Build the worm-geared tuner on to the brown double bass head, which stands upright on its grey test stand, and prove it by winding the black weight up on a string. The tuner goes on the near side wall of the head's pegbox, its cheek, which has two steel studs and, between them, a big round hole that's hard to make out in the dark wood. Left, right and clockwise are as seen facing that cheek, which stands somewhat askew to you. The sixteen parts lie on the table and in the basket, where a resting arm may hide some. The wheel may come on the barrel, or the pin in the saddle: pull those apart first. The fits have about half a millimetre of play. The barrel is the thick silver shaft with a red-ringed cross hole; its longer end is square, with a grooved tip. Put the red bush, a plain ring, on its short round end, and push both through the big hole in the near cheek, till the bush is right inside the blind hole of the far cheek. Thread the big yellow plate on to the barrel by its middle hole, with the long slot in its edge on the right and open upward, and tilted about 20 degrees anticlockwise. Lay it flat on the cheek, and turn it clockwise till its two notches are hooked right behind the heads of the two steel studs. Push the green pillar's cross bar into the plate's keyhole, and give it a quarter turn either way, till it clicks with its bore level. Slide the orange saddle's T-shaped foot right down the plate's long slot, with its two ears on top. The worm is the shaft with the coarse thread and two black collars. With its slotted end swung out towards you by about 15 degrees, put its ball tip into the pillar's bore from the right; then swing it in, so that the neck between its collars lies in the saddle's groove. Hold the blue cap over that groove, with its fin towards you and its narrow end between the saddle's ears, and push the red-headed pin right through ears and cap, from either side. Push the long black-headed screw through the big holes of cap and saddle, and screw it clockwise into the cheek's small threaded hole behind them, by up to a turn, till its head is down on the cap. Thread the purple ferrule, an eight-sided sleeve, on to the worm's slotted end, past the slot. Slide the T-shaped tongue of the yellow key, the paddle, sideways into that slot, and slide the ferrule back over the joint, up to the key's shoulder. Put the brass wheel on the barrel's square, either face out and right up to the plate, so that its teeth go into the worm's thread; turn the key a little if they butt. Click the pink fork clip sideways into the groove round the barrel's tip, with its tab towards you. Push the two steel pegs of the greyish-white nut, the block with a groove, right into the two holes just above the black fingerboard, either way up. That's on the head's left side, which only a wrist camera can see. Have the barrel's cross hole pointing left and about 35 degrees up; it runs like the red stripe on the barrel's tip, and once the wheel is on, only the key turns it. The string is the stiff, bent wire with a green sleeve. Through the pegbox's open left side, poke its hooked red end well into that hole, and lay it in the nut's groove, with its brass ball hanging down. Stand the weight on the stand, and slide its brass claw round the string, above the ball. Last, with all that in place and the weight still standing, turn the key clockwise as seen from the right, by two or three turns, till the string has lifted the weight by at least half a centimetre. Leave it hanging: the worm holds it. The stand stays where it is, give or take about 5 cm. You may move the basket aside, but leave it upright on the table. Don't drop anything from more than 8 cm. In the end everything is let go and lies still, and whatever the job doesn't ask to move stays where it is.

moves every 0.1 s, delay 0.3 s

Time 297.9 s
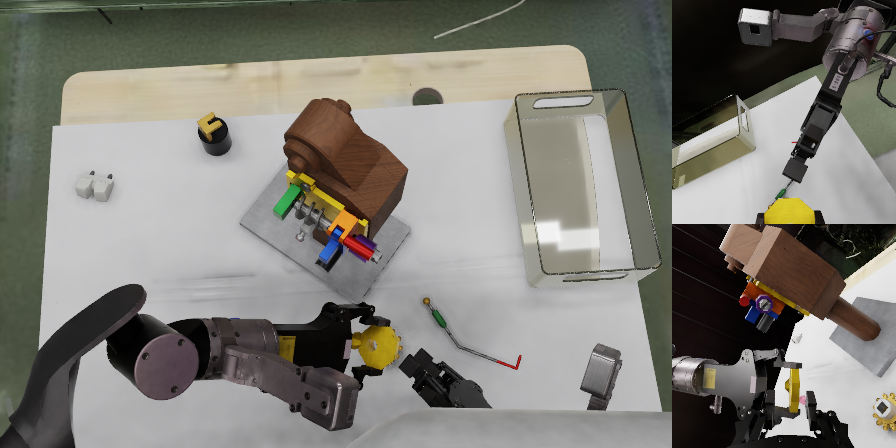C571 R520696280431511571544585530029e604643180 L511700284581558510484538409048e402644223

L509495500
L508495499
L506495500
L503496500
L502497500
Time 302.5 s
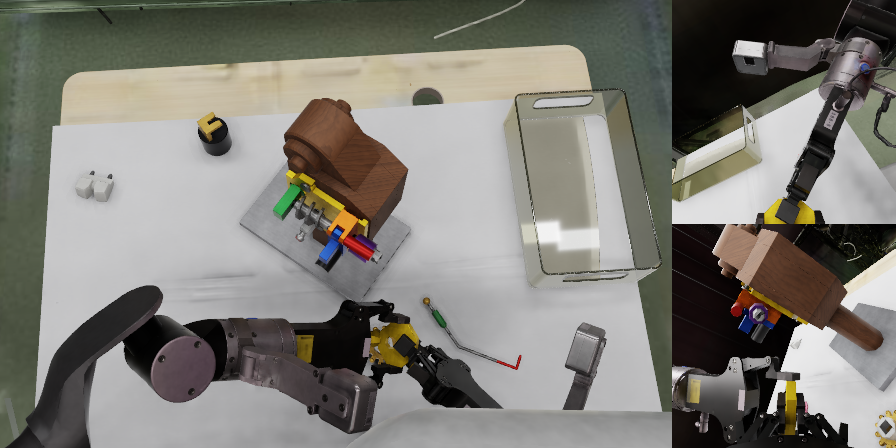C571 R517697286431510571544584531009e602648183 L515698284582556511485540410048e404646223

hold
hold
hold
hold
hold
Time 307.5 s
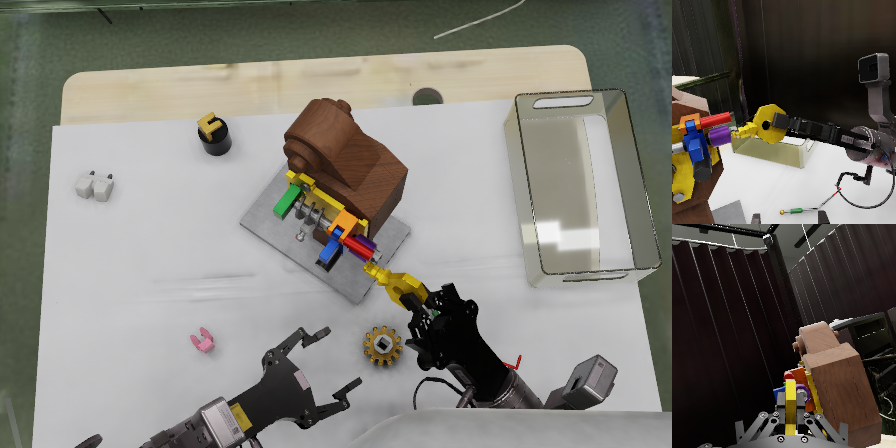C571 R519680296437452562555529578009e585663199 L499698281583521552552507415057e400636201

hold
R501499501
R501499502
R501499503
R502500503
R502501502
R502501502
R502501503
R502501503
R503502503
R504502504
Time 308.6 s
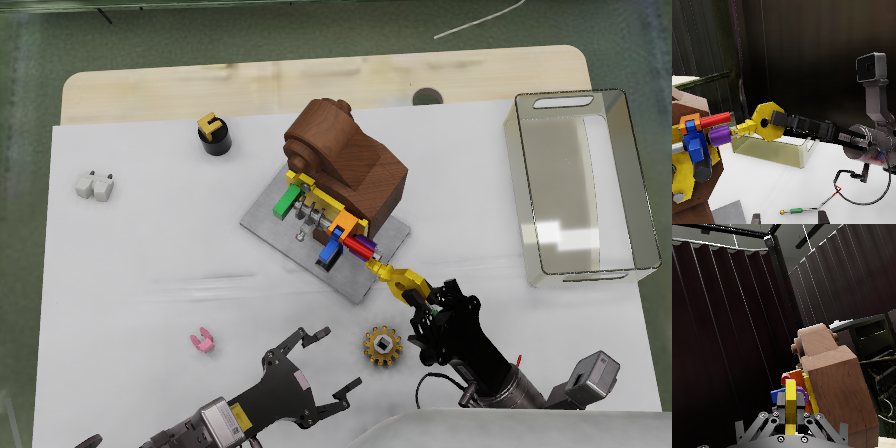C571 R519680297437452561555529578009e585663199 L499698281583521552552507415057e400636201

R504502505e496500499
R500500500500500500492
hold
hold
hold
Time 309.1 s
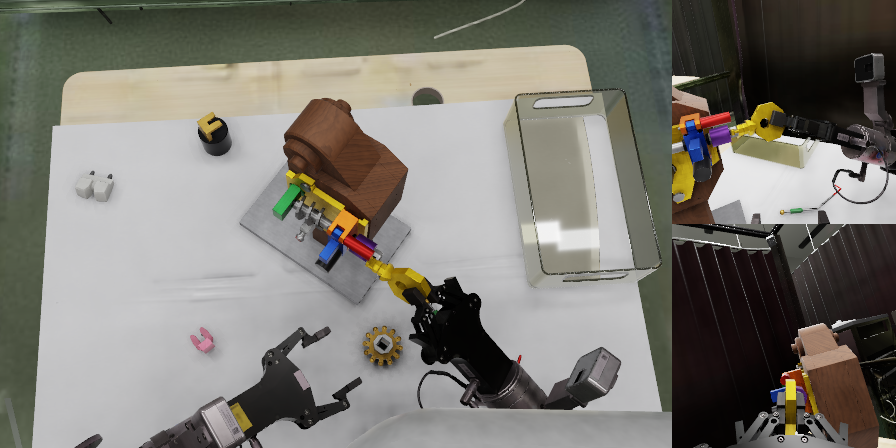C571 R519680297437452560554528579009e585664200 L499698281583521552552507415057e400636201

hold
R499500499
R498500498499501501492
R498500498
R498500498
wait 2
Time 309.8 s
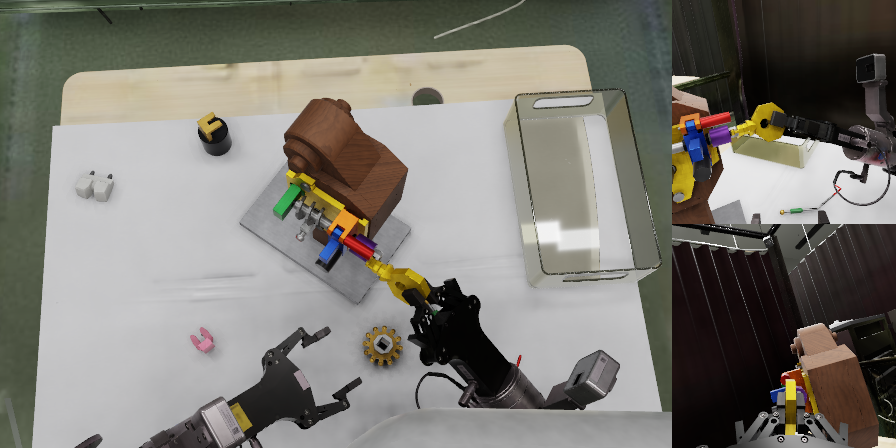C571 R519680297438452562555529578009e584664199 L499698281583521552552507415057e400636201

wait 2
R499500500
R500501501
hold
R501501502
R501500502
R502500502
R502501503
R502501503
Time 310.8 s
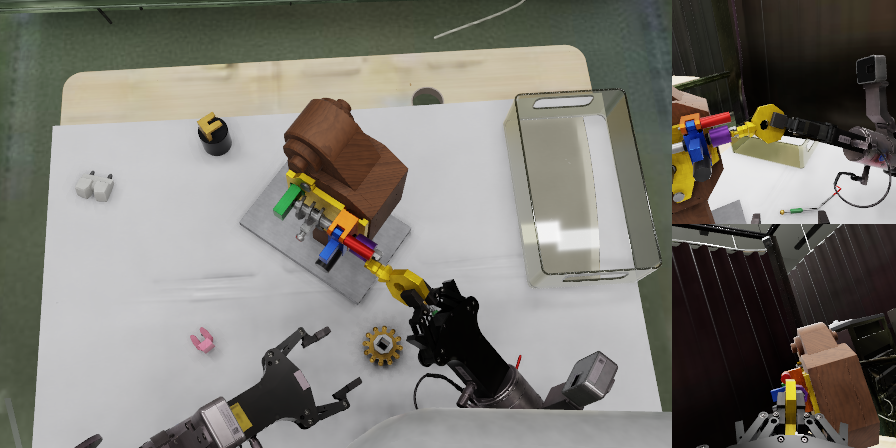C571 R519680297438452562555529578009e584664199 L499698281583521552552507415057e400636201

R503501504
R504501505
R504502505
R500500500500500500492
hold
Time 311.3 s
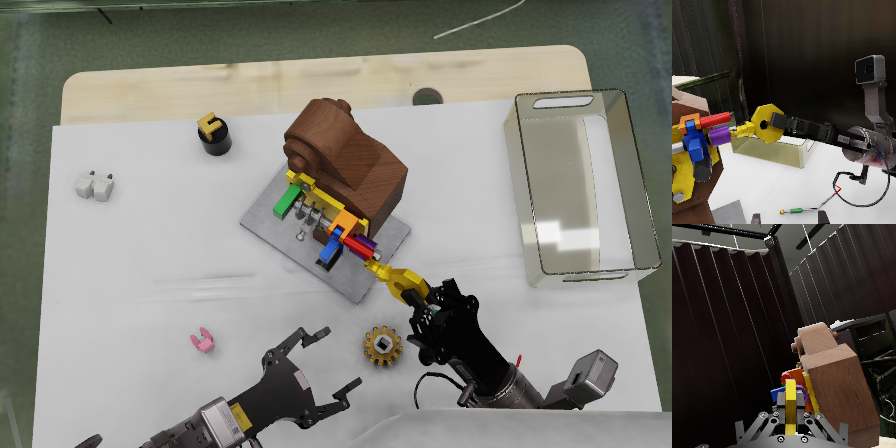C571 R519680297437452561554529579009e584664199 L499698281583521552552507415057e400636201

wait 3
R501500500
R501499499498501499492
R501500499
R502501500
R502501501
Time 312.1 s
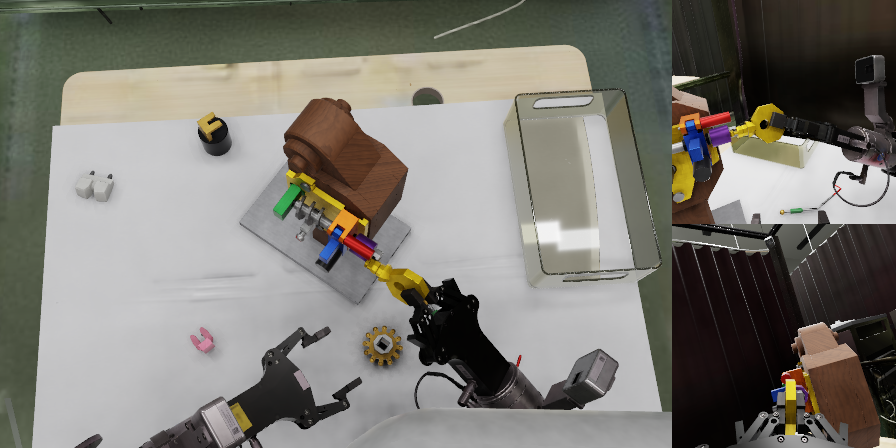C571 R519680297437453562555529578009e584664199 L499698281583521552552507415057e400636201

R501501501
hold
R500501501
R500500501
R500499502
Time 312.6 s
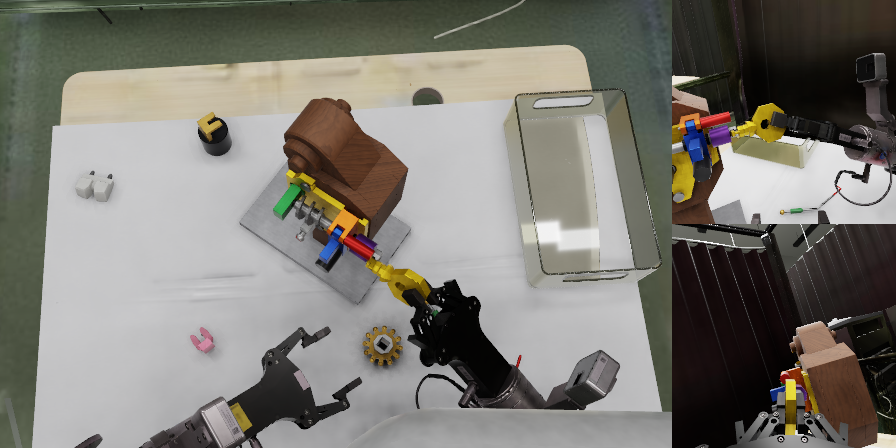C571 R519680297437453562555530578009e584663198 L499698281583521552552507415057e400636201

R501499501
R501499501
R502499501
R502500500
R502501500
R501502499
R500503500
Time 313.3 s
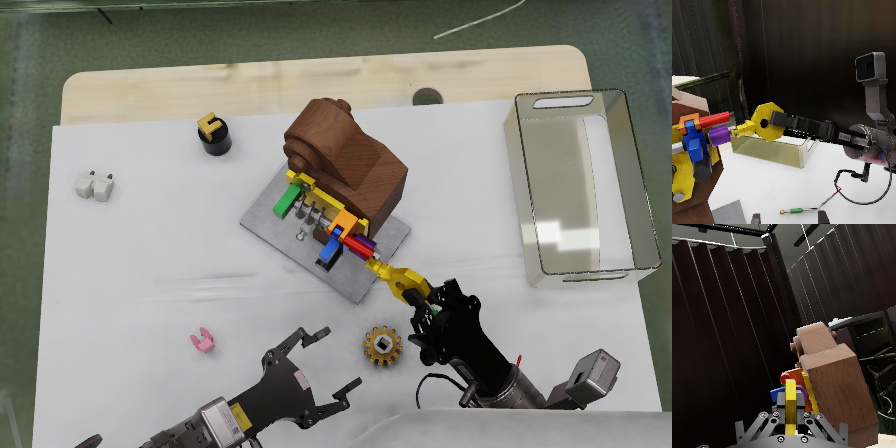C571 R519680297437453562555530578009e585663198 L499698281583521552552507415057e400636201

R499502501
hold
R499499502
R499499502
R499498502
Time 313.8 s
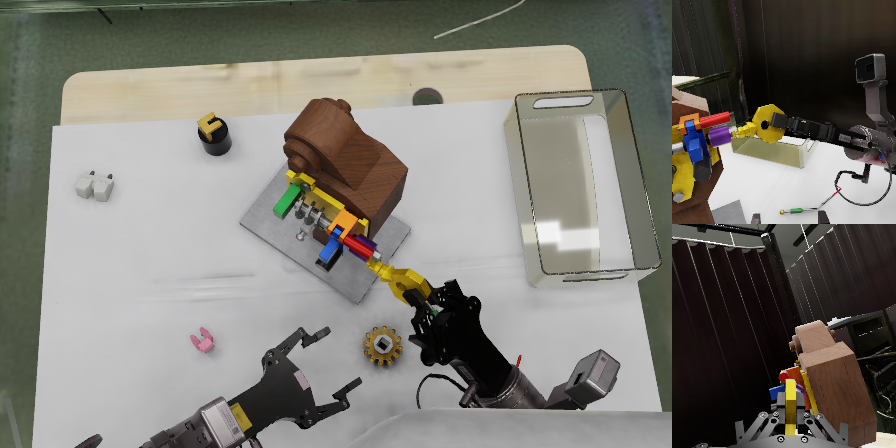C571 R519681297437453562555530578009e584663198 L499698281583521552552507415057e400636201

R500497501
R501497500
R502499499
R503501499
R502503499
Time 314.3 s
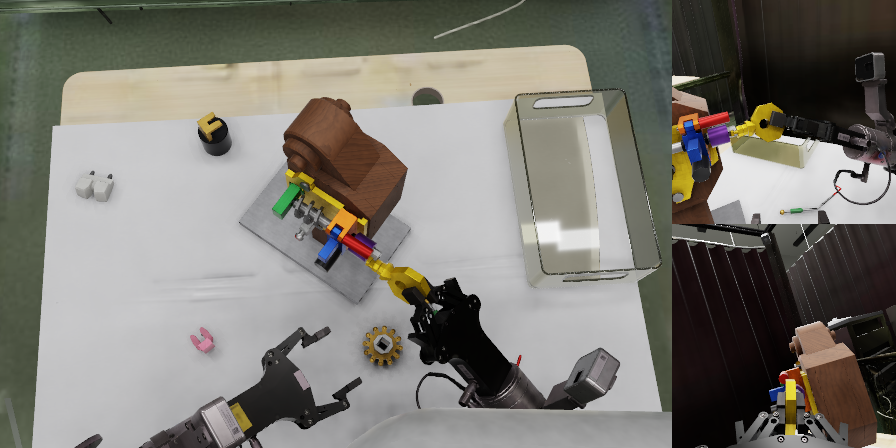C571 R519680297437453562555530578009e585663198 L499698281583521552552507415057e400636201

R501504499
R501503499
R501502500
R501502500
R501502500
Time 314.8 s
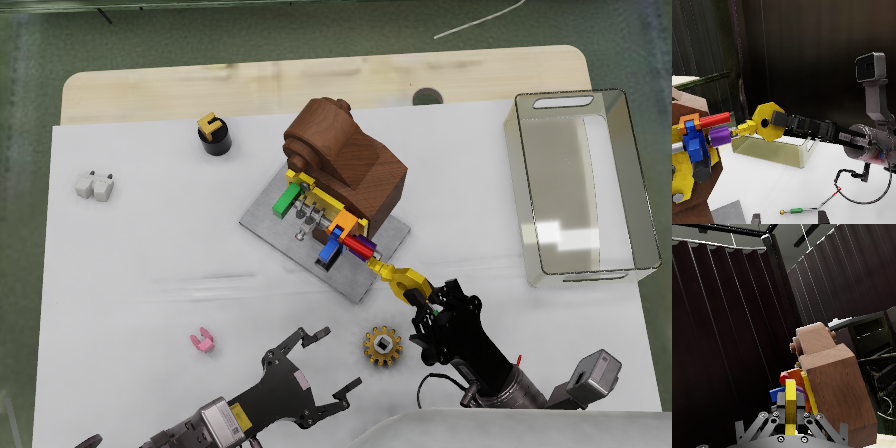C571 R519680297437453562555530578009e585663198 L499698281583521552552507415057e400636201

R501502500
R501502500
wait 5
R501502500
R502502501
R502502502499500501492
R502502502
R502503502
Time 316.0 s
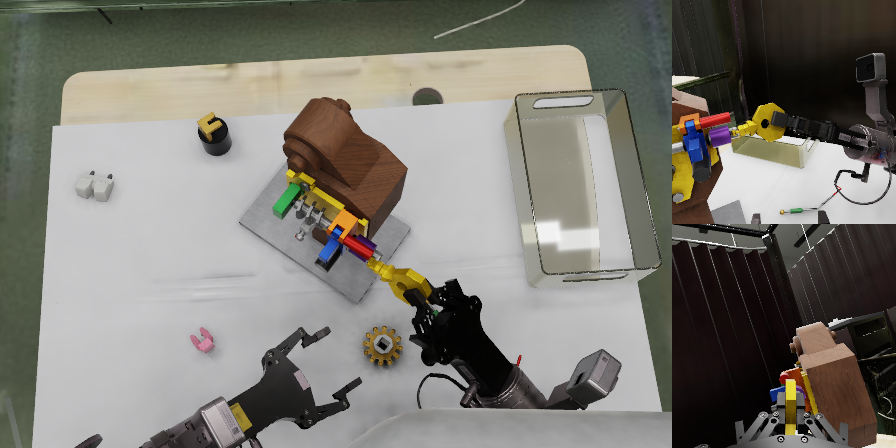C571 R519680297437453562555530578009e585663199 L499698281583521552552507415057e400636201

R502502502499501501492
R503502502
R502502502499501501492
R502502503
R502502503499501501492
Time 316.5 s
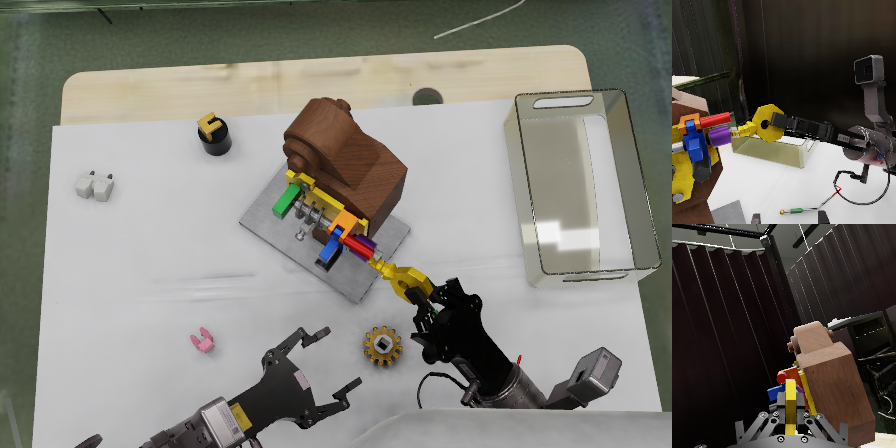C571 R520681297438452563555531578009e584664199 L499698281583521552552507415057e400636201

R502502502
R502502501499500501492
R501502501
R501501501
hold
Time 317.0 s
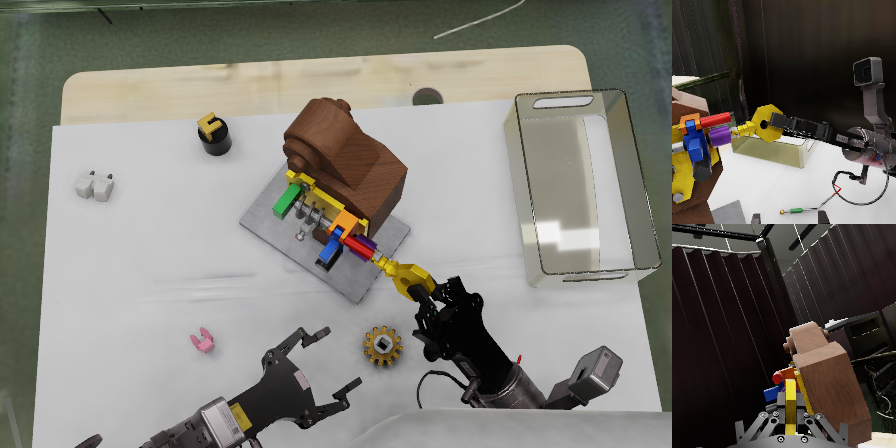C571 R521681298439452564555533577009e584664200 L499698281583521552552507415057e400636201

hold
hold
hold
hold
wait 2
L503482504503505505470
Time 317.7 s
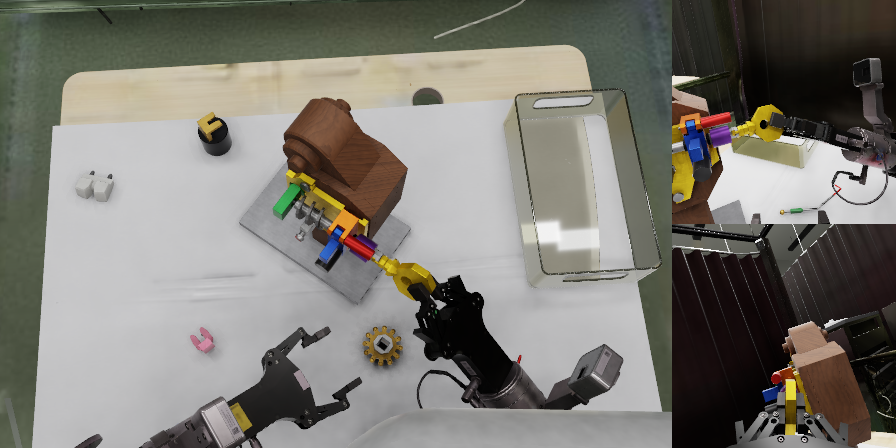C571 R521681298440452564555534577009e584664200 L499698281583521552552507415057e399635202

L506465507507510510470
L508461510510513511480
L507469511509514511495
L505476512509513511500
L504478513509513511500
L505482512508513512500
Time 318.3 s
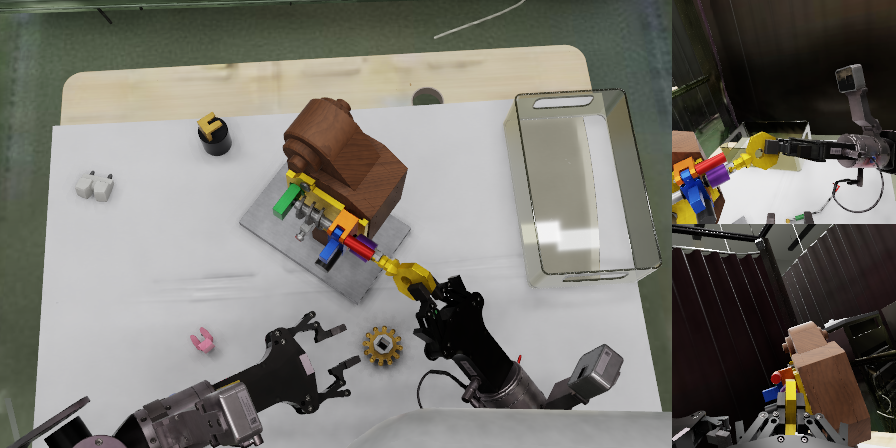C571 R521681298440452564555534577009e584664200 L502685284587532538531524408028e394630209

L504482513509513513500
L504483512508512513500
L504483512508512513500
L505483511508511513500
L505484512507510513500
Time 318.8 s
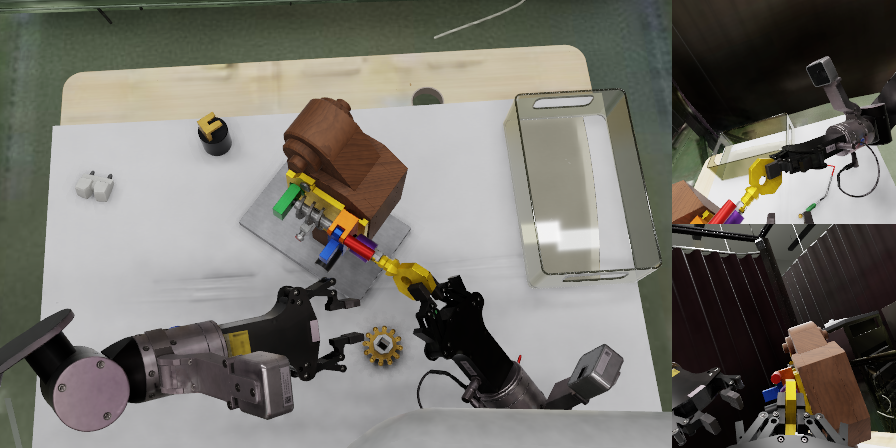C571 R521682298440452564555534577009e584664200 L503679288585547524504538408028e393629218

L506485510507510514500
L506485511507509515500
L506485510506508515500
L506485510506508515500
L506487509506507516500
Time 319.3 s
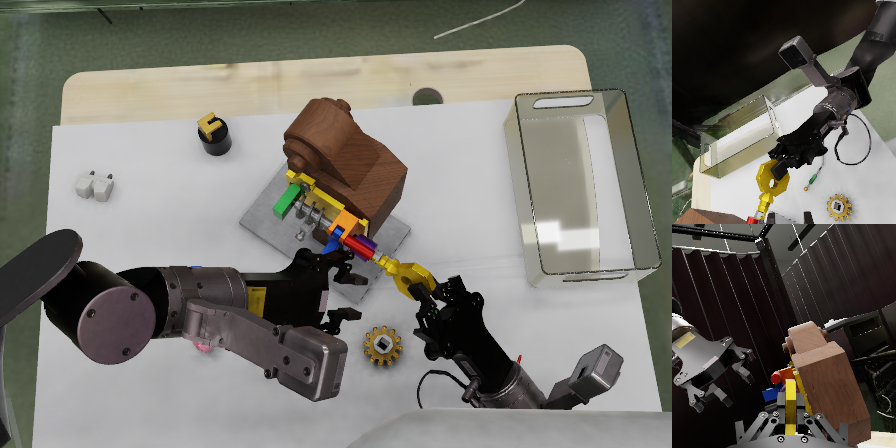C571 R521682298440452564555534577009e584664200 L503674293572568515476544414028e396634232

L506488510506506517500
L506490509505504517500e516483554
L505492510504503517500e516472555
L501495512505502519500
L503496512505501519500
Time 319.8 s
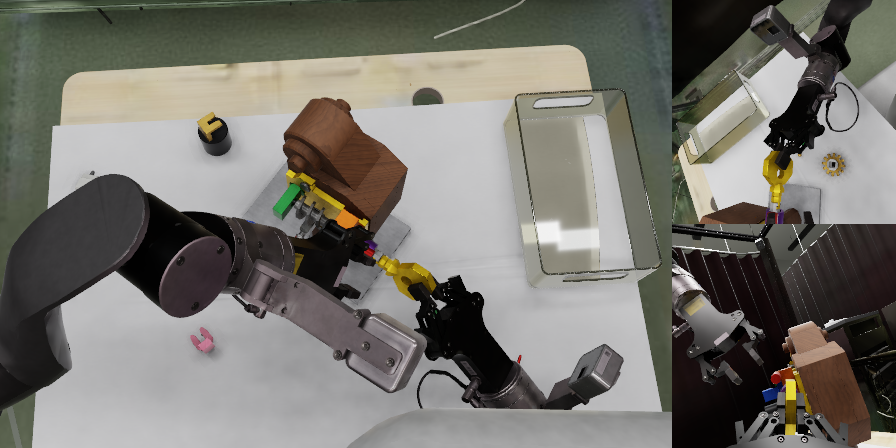C571 R521682298440452564555534577009e584664200 L505670297549586514454539420028e404634254

L502500511504500515500e518453541
L501503510503500509500e513470524
L501506506501500506500
L501506504501500505500
L501506504501500505500
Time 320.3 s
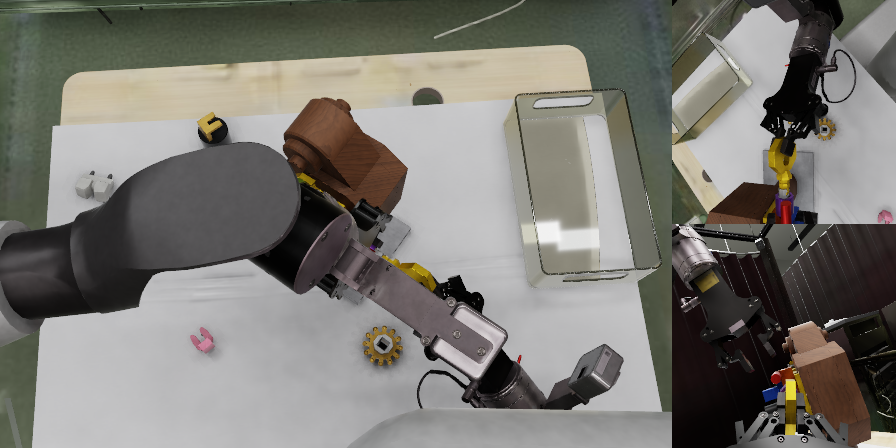C571 R521682298440452564555534577009e584664200 L505671302523596518444528422028e413617276

L501506503501499505500e510479513
L502504503501499504500e509476512
L499501504501500503500
hold
hold
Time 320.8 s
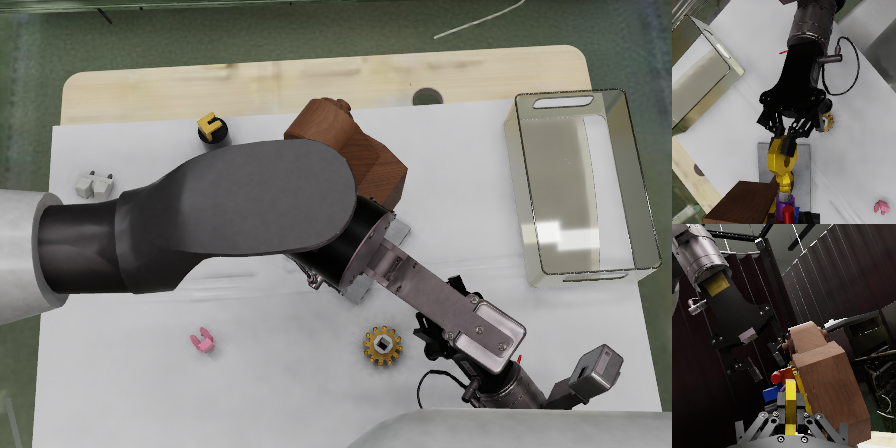C571 R521682298440452564555534577009e584664200 L506673303515597519443525422028e416611281

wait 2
L501502501
L502504502
L502507502
L501508502e503488504
L501506501e503482504
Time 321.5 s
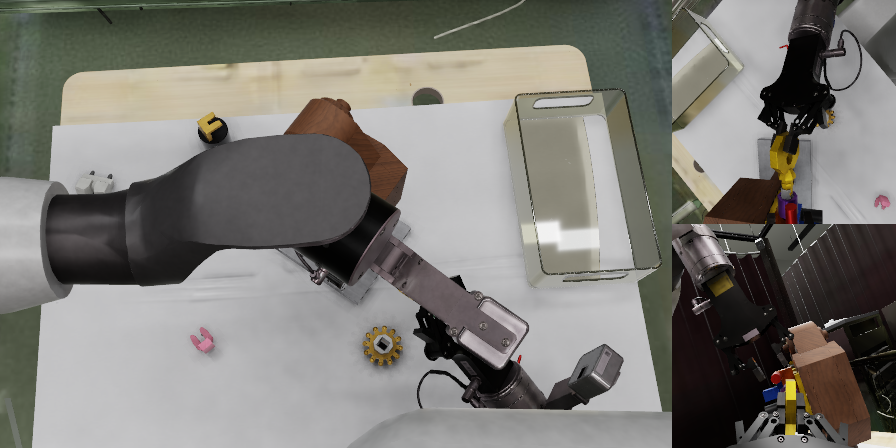C571 R521682298440452564555534577009e584664200 L506674304515597519443524422028e418608282

L499503504
L500505502
L500505501
L501506501e504491503
L501507502e504490504
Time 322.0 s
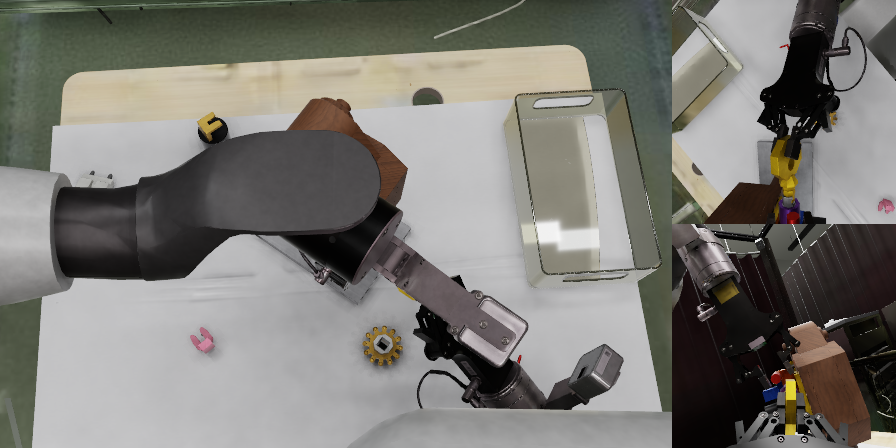C571 R521682298440452564555534577009e584664200 L506677305515597519443524422028e418605283

L499504503
L500505501
L502506501
L501505501
L501506501e503496502
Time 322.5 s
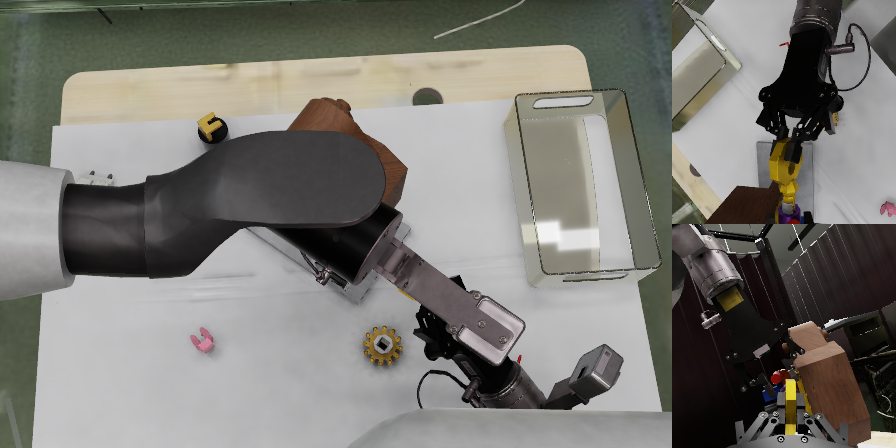C571 R521682298440452564555534577009e584664200 L507680305515597519443524422028e419603284

L501507501e504497503
L500505502
L500502501
hold
hold
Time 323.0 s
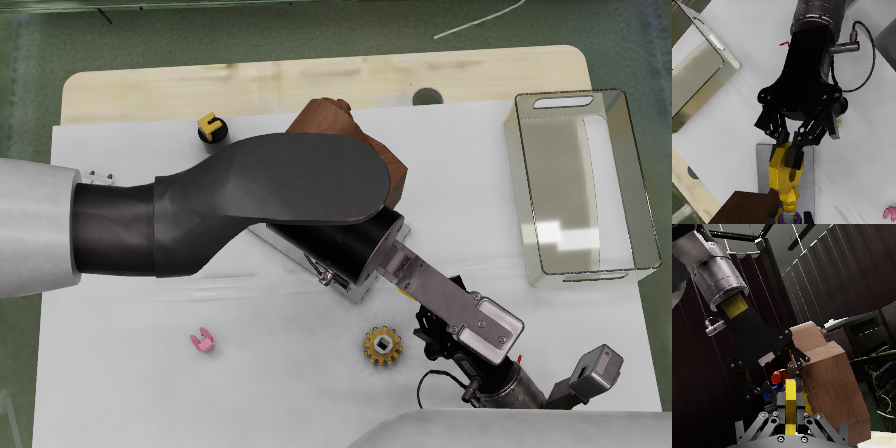C571 R521682298440452564555534577009e584664200 L507683306515597519443524422028e420603285

hold
L500500500501500500472
L500500500501500500472
L501500500501500500478
L501500500500500500478
L501500500500500500478
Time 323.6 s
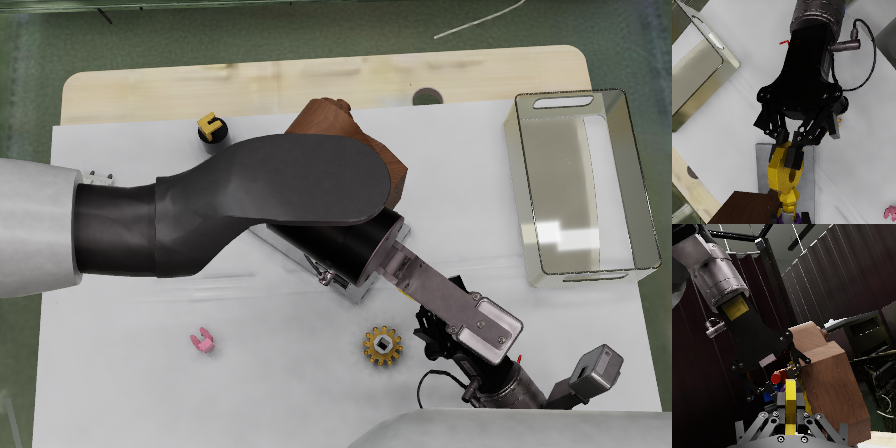C571 R521682299440452564555534577009e584664200 L507683306514597520443524422023e420603285

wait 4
L501500499
L502500499
L502500498
L503499498
L503499497
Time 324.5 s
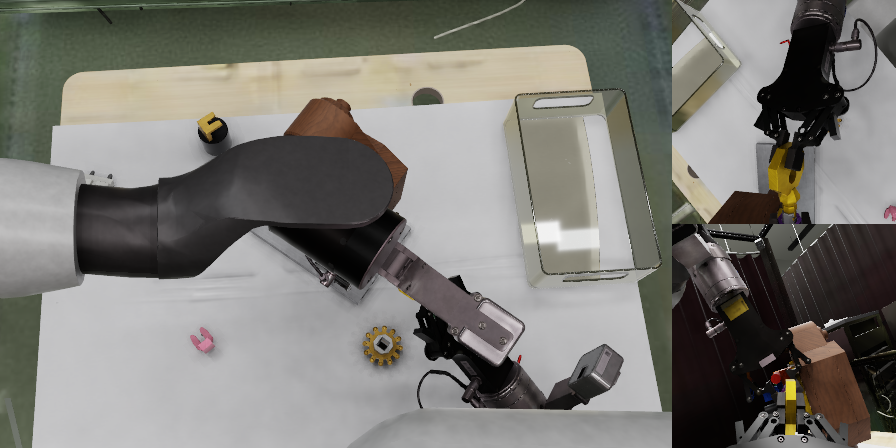C571 R521682298440452564555534577009e584664200 L507683306514597520443524421023e421603285

L503499497
L503499497
L503499497
L503499497
L503499497
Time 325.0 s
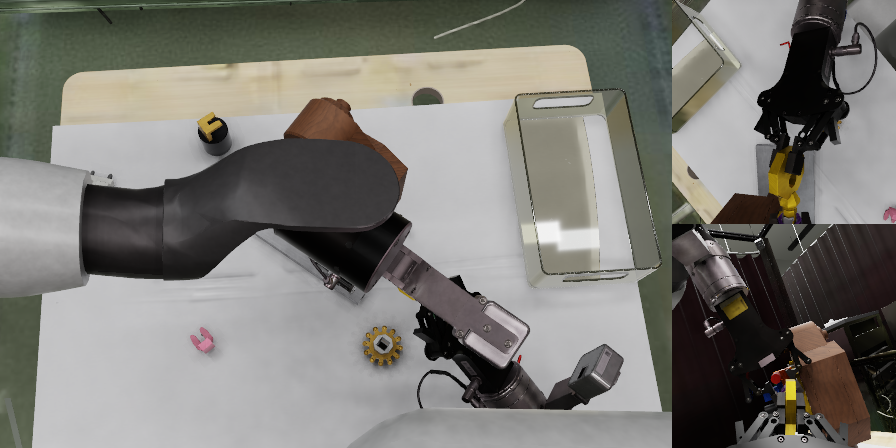C571 R521682298440452564555534577009e584664200 L508683305514597520443524421023e422603286

L504499497
L504499497
L504499497
L503499498
L503499498
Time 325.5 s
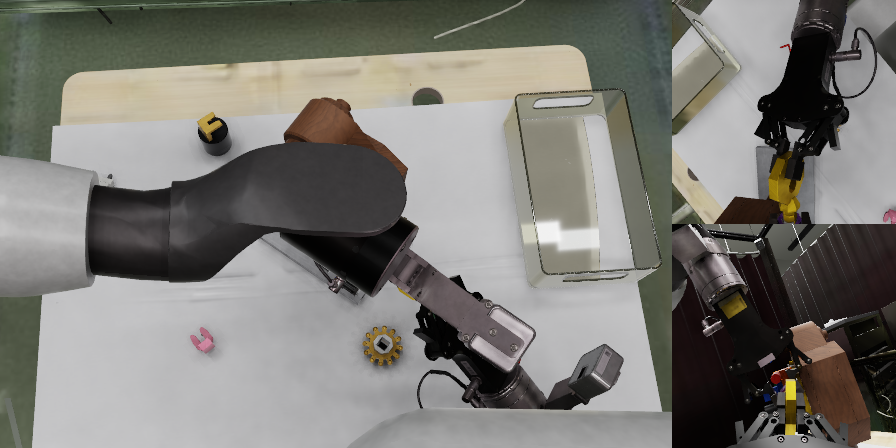C571 R521682299440452564555534577009e584664200 L509683304514597520443524421023e423603286

L503499498e503495502
L504499497e504495502
L502499498
L503499498
L503499498
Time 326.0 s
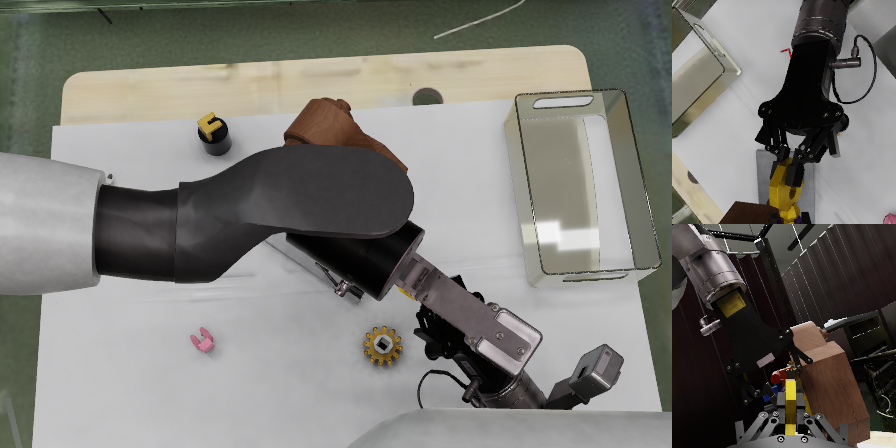C571 R521682299440452564555534577009e584664200 L510683304514597520443524421023e424603287

L503499498
L503499498
L502499498
L502499499
hold
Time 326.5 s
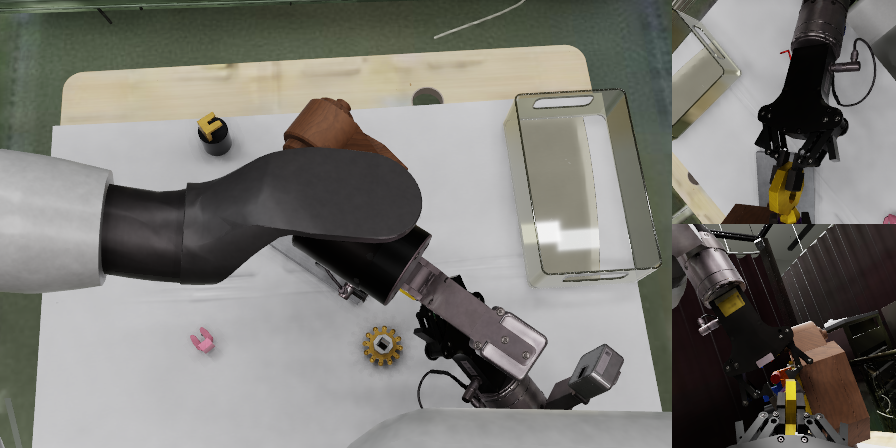C571 R521682299440452564555534577009e584664200 L511683303514597520443524421023e425602287

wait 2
L501499499
L502499499
L502499499
L501499499
R500500500500500500516 L501499499500500500514
R500500500500500500516 L501499499500500500509
R500500500500500500513 L501499499500501500506
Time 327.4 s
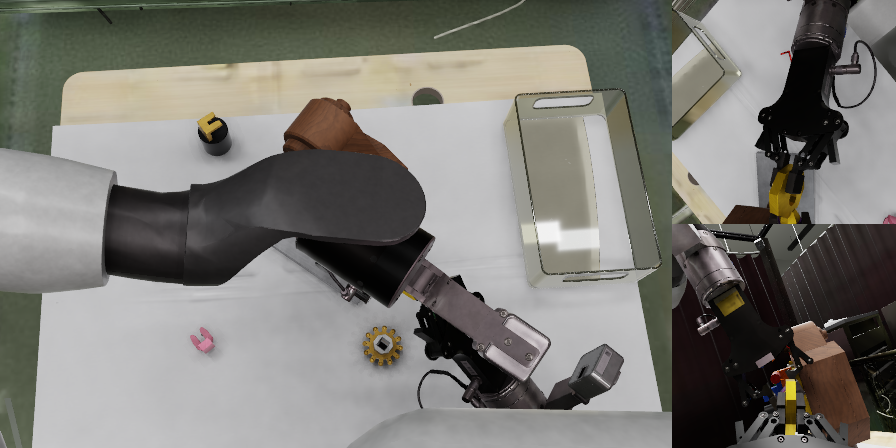C571 R521682299440452564555534577009e584664200 L512683303514597520443524421023e425603287

hold
hold
hold
hold
hold
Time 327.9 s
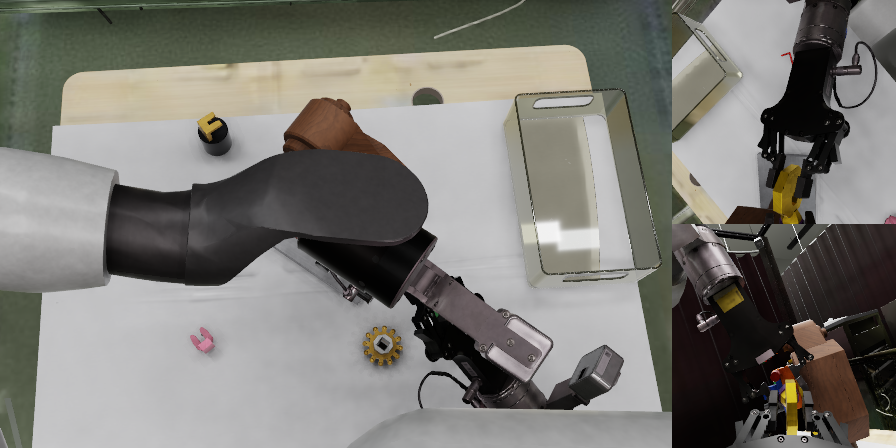C571 R521682298440452564555534577023e584663198 L512682302514597519443524422031e424601287

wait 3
R505502495 L498489497
R510506489 L496477495
R512502484502503499500 L486474501501501500511
R512495482504506497500 L475478506502503500511
R511492482504506497500 L471481507502503500508
R512492485503506497500 L468487508502503501500
R512491487504506495500 L466493510503504501500e471482476
R512490488504507495500 L464495510503504501500e471484473
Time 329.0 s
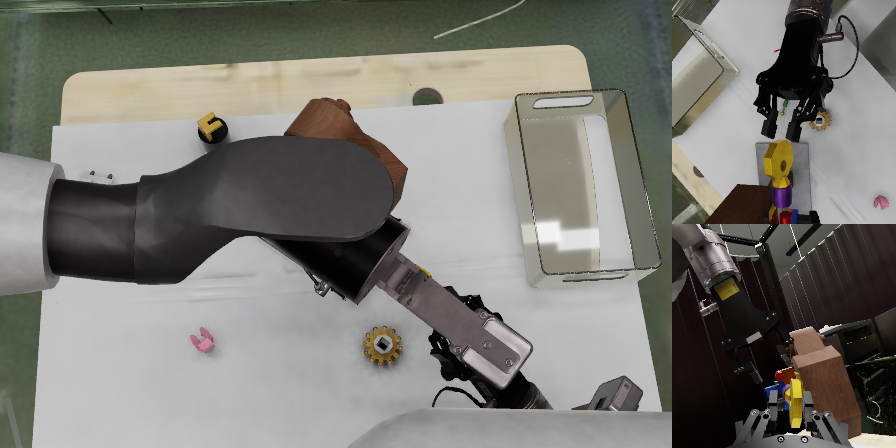C571 R527681292443450565560528574023e585661194 L504672302515597520439524424041e417595282

R508494493502504497500 L477496507
R509497493502503496500 L477498507502503501500
R513496493503505494500e491493485 L470499508502507502500
R515496492503506493500e488491483 L463499509502506502500
R510498495502504496500 L477499506502503501500
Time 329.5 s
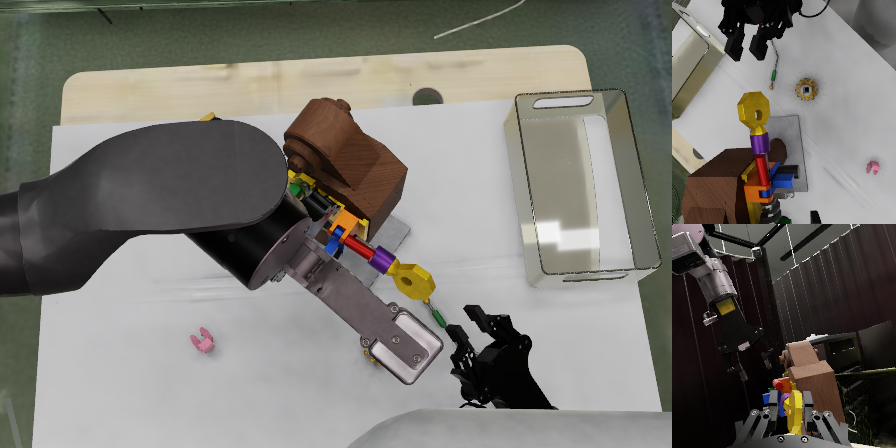C571 R532676287445451567570517570023e585657187 L488670306514596523431526432042e403589270

R504500497 L477501505503505501500
L470504506504511502500e483498472
L470505506503509502500e484499473
L475507504504511503500
Re495499498 L478511503506515504500
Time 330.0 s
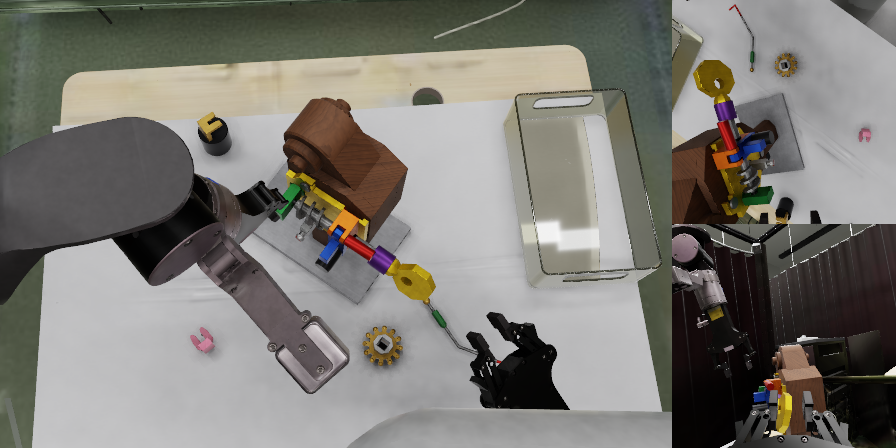C571 R536676285445452568573512567023e583655183 L473671309515596525421527445042e395590258

Re495499498 L484516498506516504500
L491518495505516503500
L496520492505516503500
L498521492505516504500
L500522490504517504500
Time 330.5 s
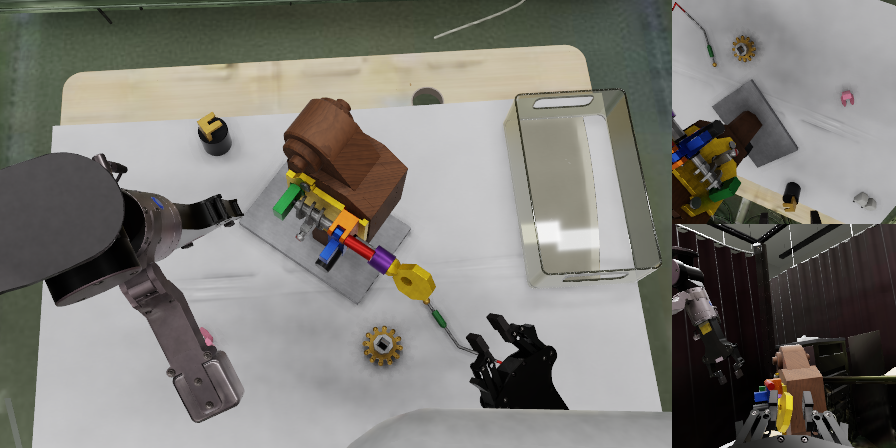C571 R536676285445452568573512567023e582655183 L465677309516593532407525473042e390592248

L500521490505517503500
L500521490505516503500
L501522489504516504500
L505523488504516504500
L508524488505517504500e500514502
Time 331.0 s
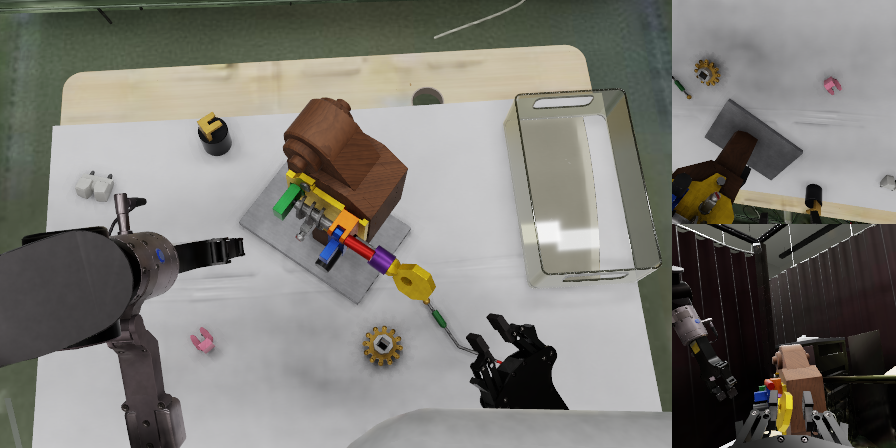C571 R536676285445452568573512567023e582655183 L465687306520591537402519507042e389595246

L515525485504516503500e503517509
L521527483503514503500
L517519488502510502500
L519517487501508502500
L525518488503508502500
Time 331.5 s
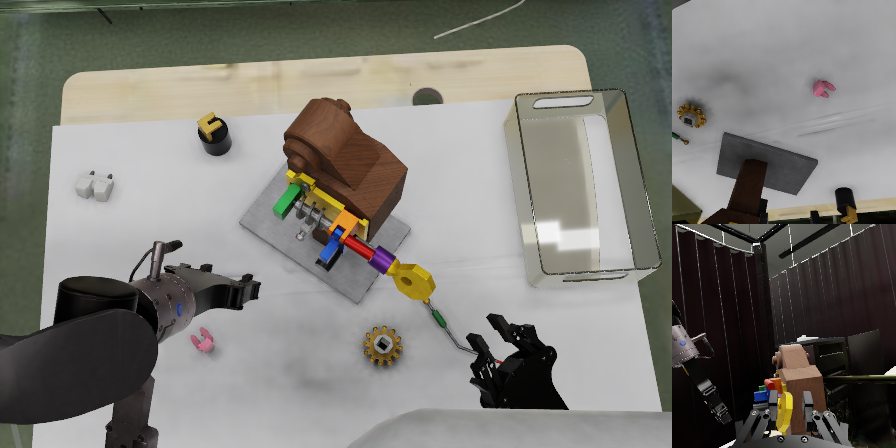C571 R536676285445452568573512567023e582655183 L472698301525589539407510535042e391601250

L530520485502510502500e516523524
L518514489501506501500e508519511
L519512490501504500500
L526514490502505501500
L533516486501507501500
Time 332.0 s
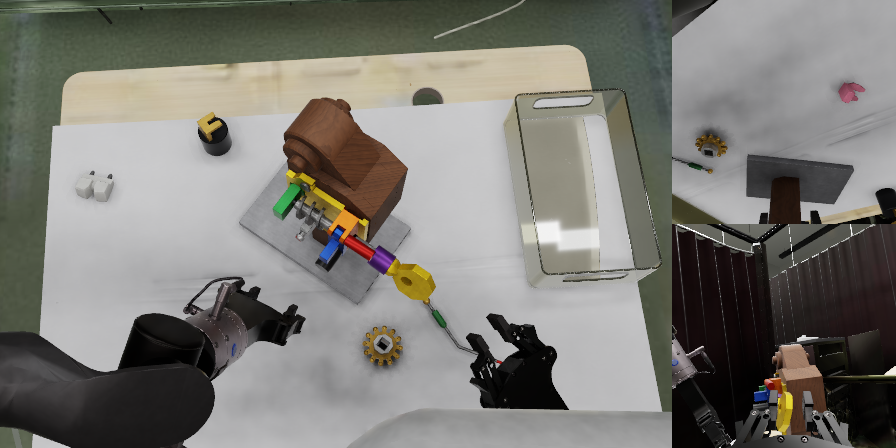C571 R536676285445452568573512567023e582655183 L483706296527588539412506547042e398607262

L521511491500505500500
L520510492501504500500
L526513491502504501500
L531515487501505501500
L521511492501503500500e517519508
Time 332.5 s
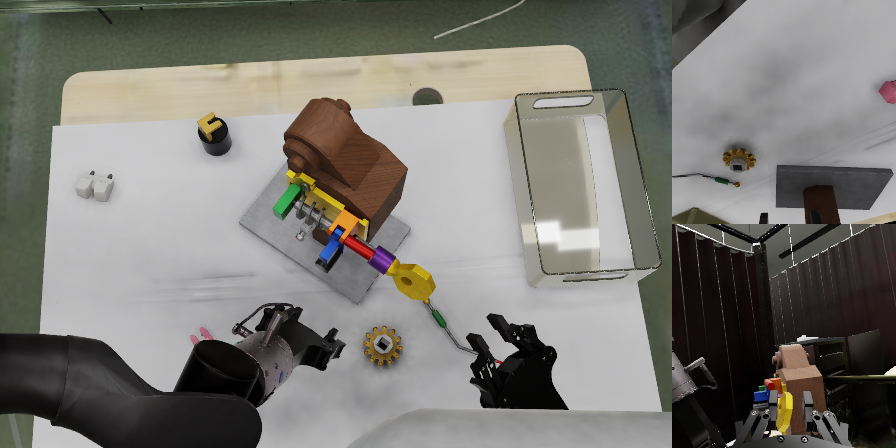C571 R536676285445452568573512567023e582655183 L495712291529587539417503555042e406616270

L516510495501502500500e513517504
L515511495
L515509495500502500500
L512508497
L510507498501501500500
